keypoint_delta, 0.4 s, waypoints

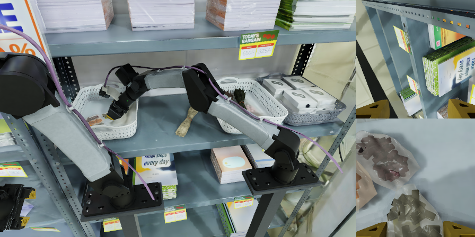R -287 504 732, -74 67 0, 0 0 100, 37. L -399 516 309, 3 86 50, 3 -50 86, 39. Camera 521, 0 59 81, 100 0 0

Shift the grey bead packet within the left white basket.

R503480506496499520506500511 L500500500500498504499502496
